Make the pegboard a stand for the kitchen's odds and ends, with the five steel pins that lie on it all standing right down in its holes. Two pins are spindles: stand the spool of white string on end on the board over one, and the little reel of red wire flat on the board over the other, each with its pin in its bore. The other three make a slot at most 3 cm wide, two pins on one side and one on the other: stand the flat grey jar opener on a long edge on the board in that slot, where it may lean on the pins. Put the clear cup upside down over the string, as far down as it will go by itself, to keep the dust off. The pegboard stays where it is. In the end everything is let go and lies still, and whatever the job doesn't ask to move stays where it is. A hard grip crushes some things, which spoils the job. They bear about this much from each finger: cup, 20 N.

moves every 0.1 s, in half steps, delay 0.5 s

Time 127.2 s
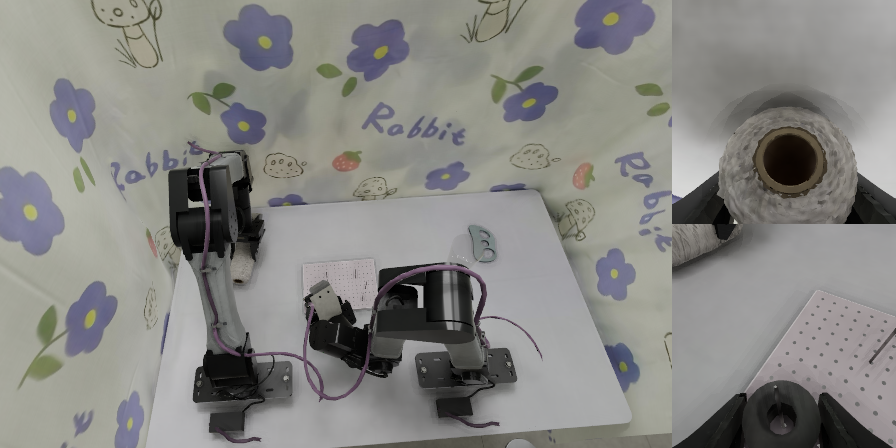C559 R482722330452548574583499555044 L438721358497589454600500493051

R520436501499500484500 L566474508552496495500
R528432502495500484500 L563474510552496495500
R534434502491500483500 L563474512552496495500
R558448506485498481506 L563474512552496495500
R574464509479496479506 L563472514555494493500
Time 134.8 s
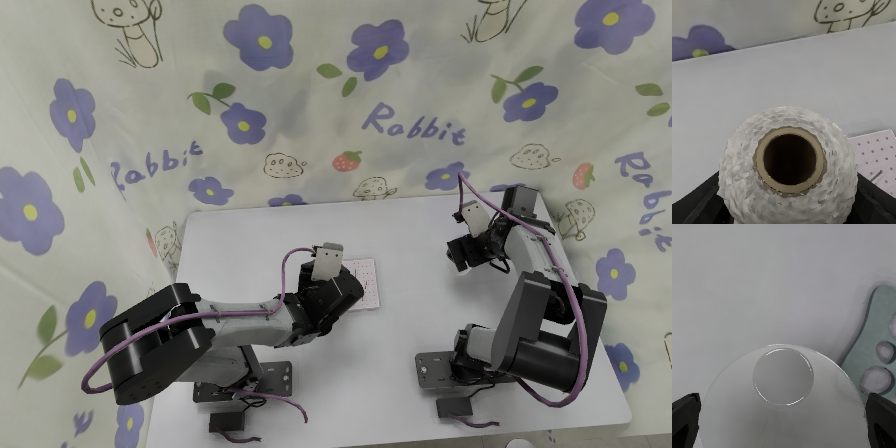C559 R571707356484591538592499540081 L490705346507551586599507488051

R500498500500500500495 L498516498
L500510500
L502506500
L500504500
R500498500500500500508 L500504500
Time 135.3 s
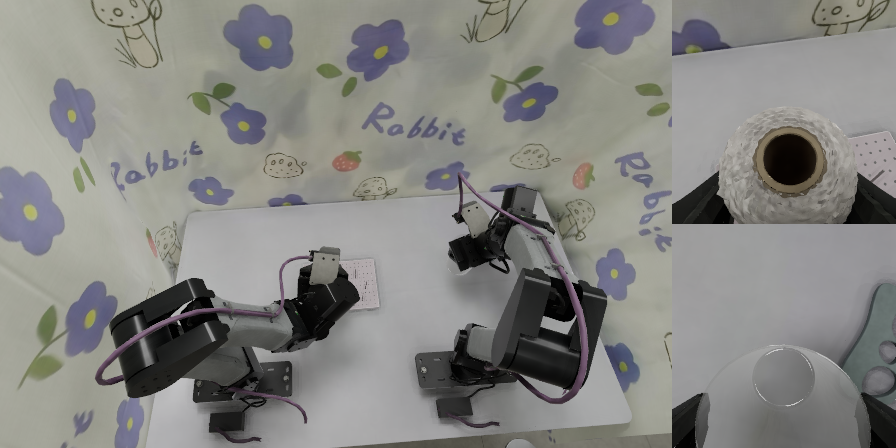C559 R571707356484591538592499539073 L490707346509548587599502488051

L498506500
L498506498
L498508498
L500506498
hold
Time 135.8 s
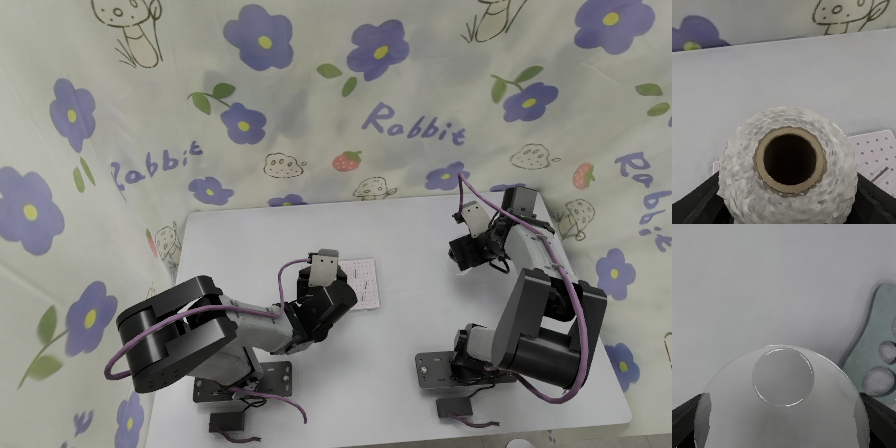C559 R571707356484591538592499539073 L490708346510547588599500488051

hold
hold
hold
hold
hold
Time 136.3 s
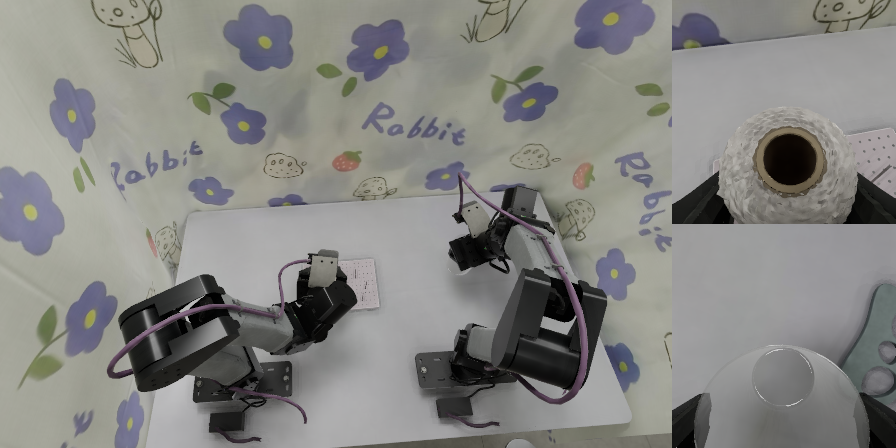C559 R571707356484591539592499539073 L490709346510547587599501488051

R494484500500502504500 L500500500500500500520
R490472499499504508500 L500500500500500500520
R483456523509512517500 L494500496498498504512
R479448549518520525500 L489500489496498508500
R472452562524526534500 L479490479493498512500
R467454574530528538500 L476474472493496514500
R463454578532528540500 L484452471494500508500
R461454580533530542500 L492442473494504502500
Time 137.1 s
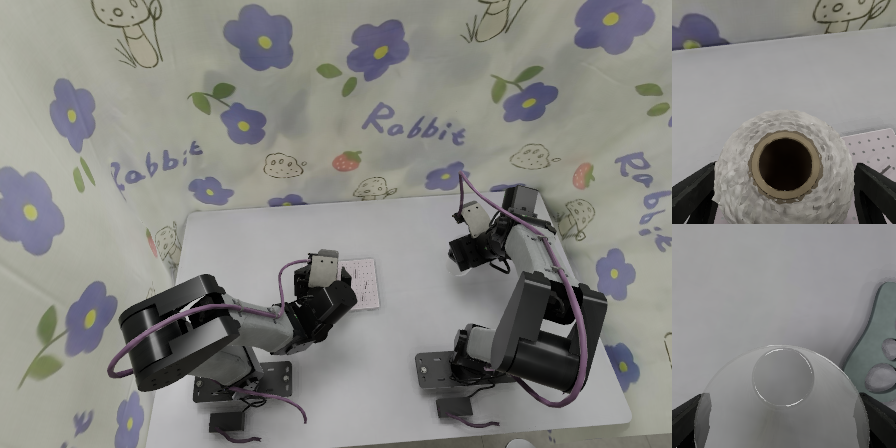C559 R570704356483590539592501539073 L490709346510547587599501488070

R457458571529528546500 L503442478493512490500
R454462563525526548500 L515448485491522481500
R450458555523520550500 L523458489488530473505
R447456547521516551500 L526460496486534467505
R445452541519512553500 L526460498486538463500
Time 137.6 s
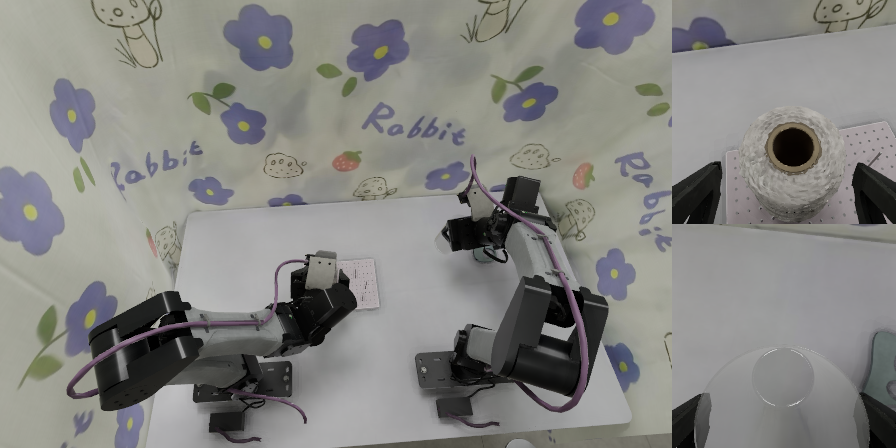C559 R565697367473579555596515525073 L489701342511549587599500487070

R444446537519508555500 L528460494486542461500
R444440535519506555500 L531460492489544457500
R442436532518506557500 L533458490491546455500
R440438524516502557500 L531452490493546453506
R439438516512498557500 L531444490495548452506
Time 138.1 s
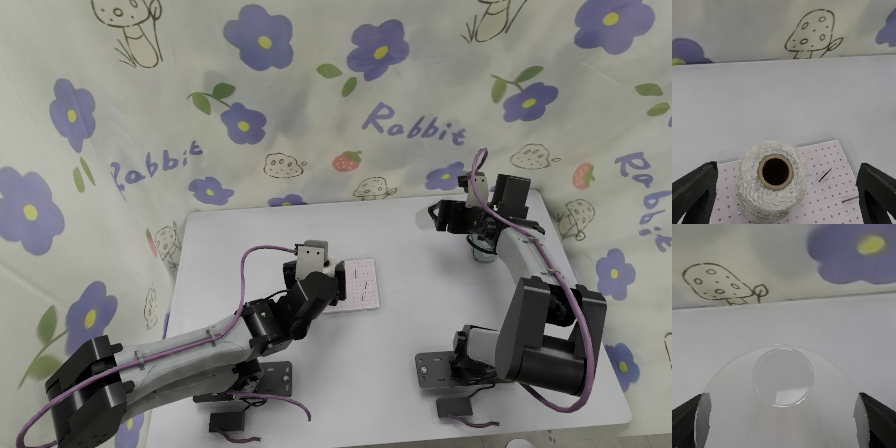C559 R556691374460563567590539517073 L490690342530546584595478478075

R439436506509492555500 L531434490499548448512
R440436498507488555500 L531424492501548446509
R438436490505486552500 L528418494504548444505
R439436484505484552500 L524414496504546444500
R439434478503480552500 L520406495507544444500
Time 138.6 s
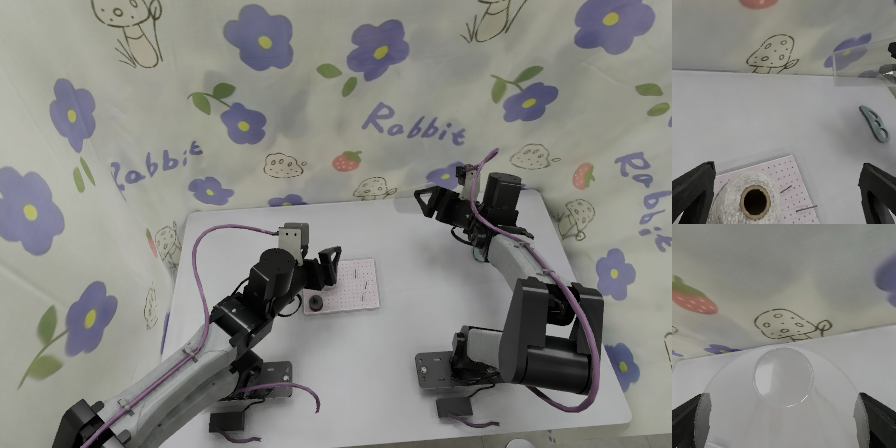C559 R545683378445543572573566518073 L489682346552539576582452468080

R443430474503478550500 L518398495509544444500
R444434464499476548500 L514398495513542447500
R445442456495472546500 L510400497513540451500
R445448446491468542500 L508408493515538455500
R449448443492468538500 L505418488512534461500
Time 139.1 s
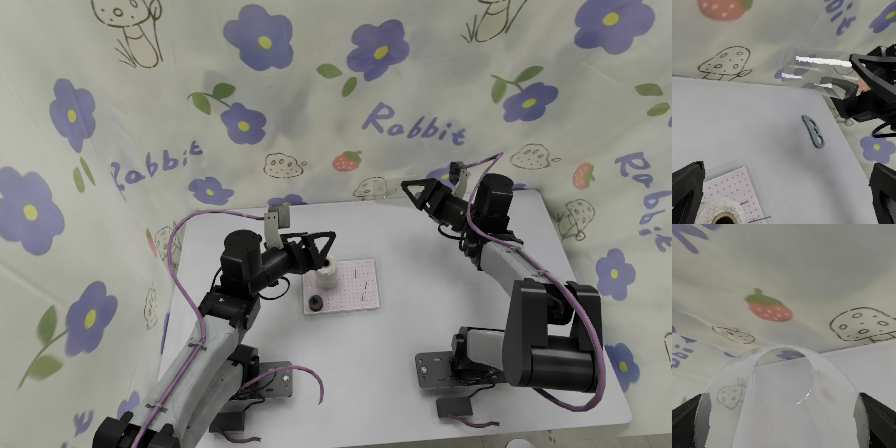C559 R534674376428523566547585522073 L488674350572523565557428461089

R465460456494476528500 L507428480516528473500
R470462460497478524500 L505442480515522481500
R476464462499482520500 L505454484513518485500
R474466462499482520500 L501468492507512488500
R480474469499486516500 L501474492507510490500
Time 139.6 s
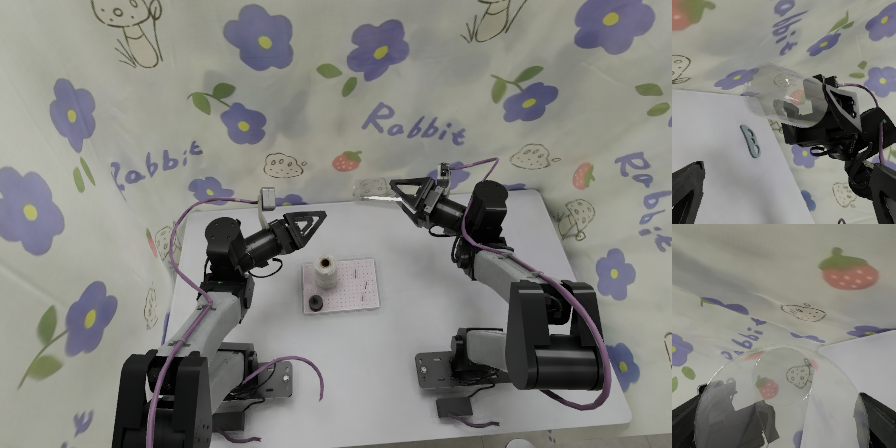C559 R524666368414505551519596521073 L487665354585500553526413458089

R484478475499488514500 L499476492506510492500
R485484479499492512500 L498484494504508494500
R485490481499492510500 L498488494502508496500
R487492483499494510500 L500486494504508496500
R489498489498496508500 L500494498502508498500
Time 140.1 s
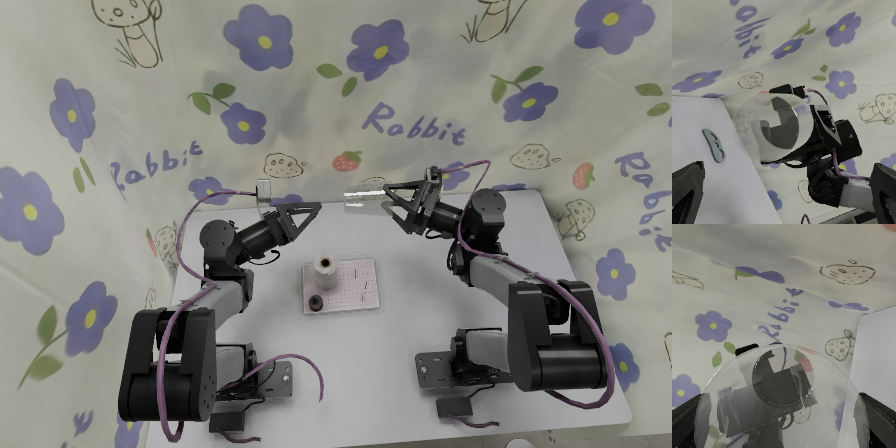C559 R519661361408497540504598518073 L487659354588489547513412455089

R491504491498498506500 L498500500500506498500
R492504494 L498498500
R496504498 L500492498
L500490494506504502500
L500490494506504502500
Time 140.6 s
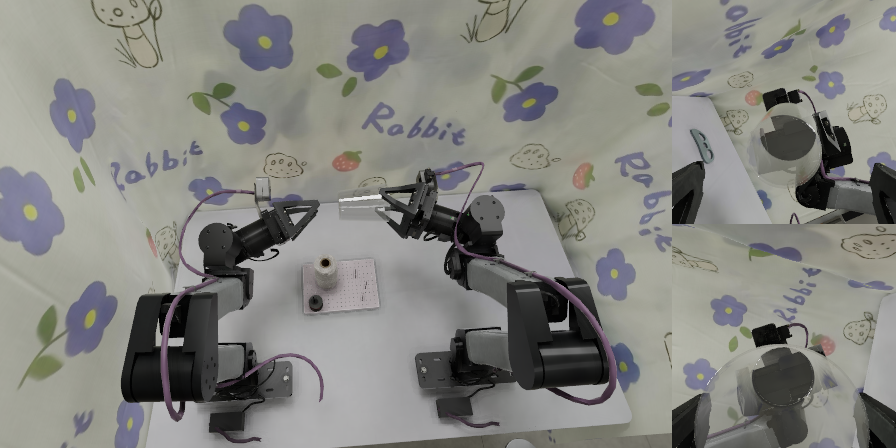C559 R517659357406493533498599516073 L487659355588487545509410457089

L500490494504504502500
L500490494504504502500
L500490496504504502500
L500492498
R500498504 L500496500
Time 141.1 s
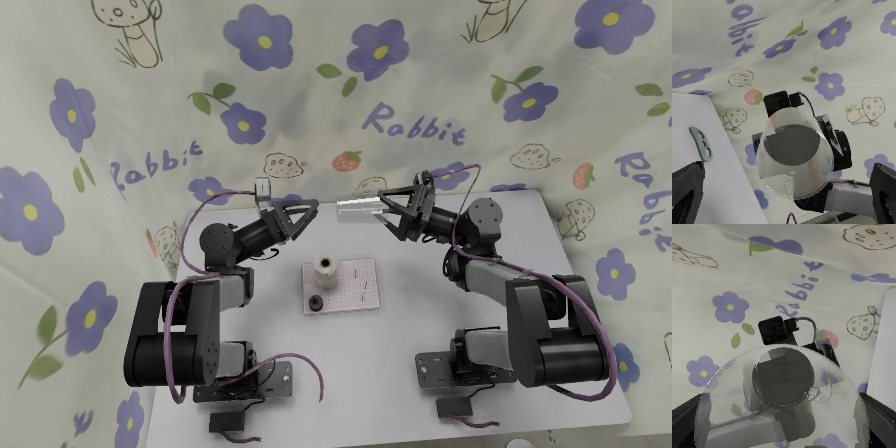C559 R516659356406493532497599515073 L487660355588487545508409458089

R502498504
hold
hold
hold
hold
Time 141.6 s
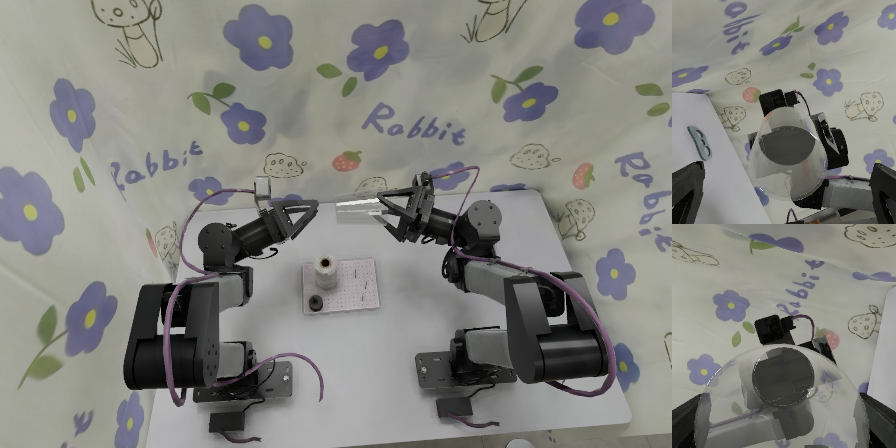C559 R516659356406492532497599516073 L487659355589487543508410456089

hold
L511504511500494500500
L521508519498490500500
L539506520498488500500
L549504517500490500500
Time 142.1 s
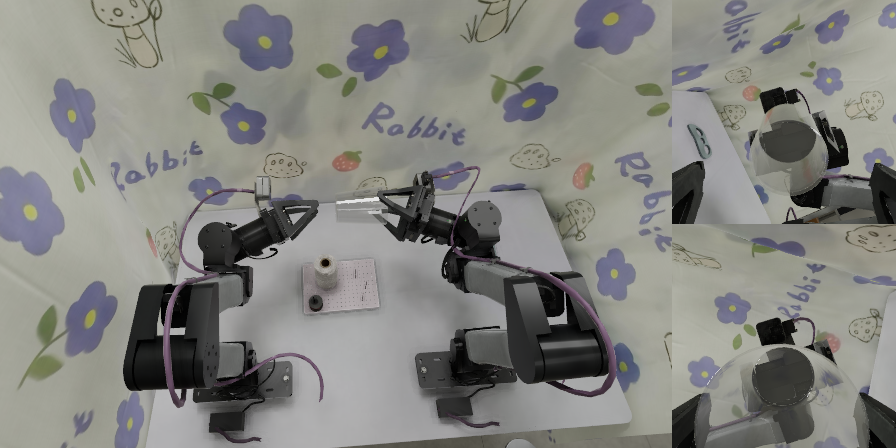C559 R516659356406491533496599516073 L487659355589487543508410457089

L535502514502490500500
L529502516502490500500
L527500516502492500500
L531500512
L525502510
L520506507
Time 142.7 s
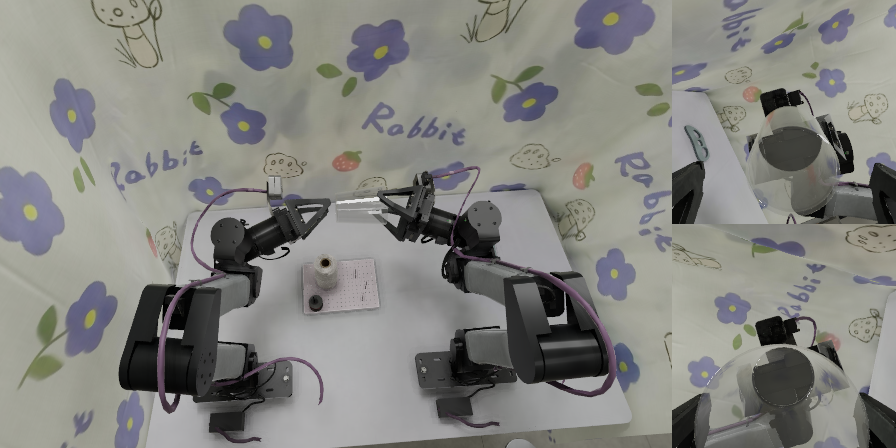C559 R516659356406491533496599516073 L494659356589487544508410458089

L520508503498498502500
L520506501500500502500
L520504499500502502500
L520502497502504500500
L518504497
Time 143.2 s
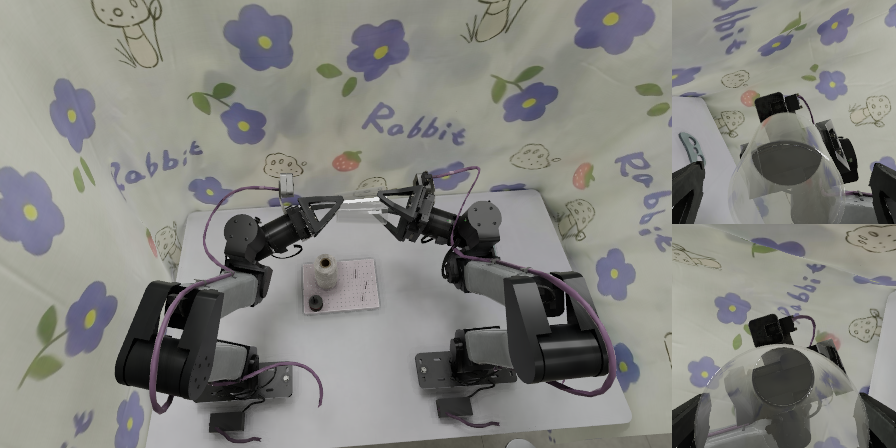C559 R516659356406491533496599516073 L499659356588487545509410457089

L514504499
L510502501
L506502502
L506502502
L506502502502500500495
